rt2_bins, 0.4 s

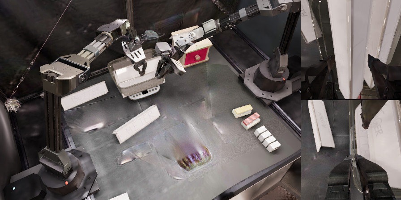R 198 -8 117, 3 71 -71, 100 -5 -1, 3. L 261 50 132, -17 -15 -97, 98 -6 -16, 62. Camera -388 331 928, 50 -26 -82, -46 -89 0

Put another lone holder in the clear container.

0 128 128 128 128 128 128 255 123 128 112 129 128 128 174
